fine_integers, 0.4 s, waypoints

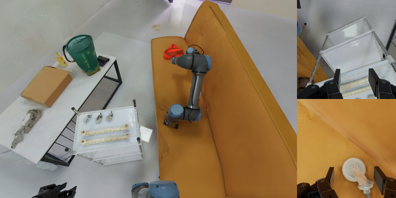R -18 -1182 29, -17 -48 -86, -89 45 -8, 62. L 360 314 505, 3 -34 -94, 100 7 0, 45. Camera 36 181 1231, 18 -49 -85, -94 -34 0
-1772,-118215,2882,13940,-23075,4673,6208,35970,31403,50519,19508,21011,-3415,4458

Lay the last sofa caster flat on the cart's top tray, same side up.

-1946,-118595,1505,13872,-23105,4660,2252,35970,31399,50514,19497,21029,-3410,4431
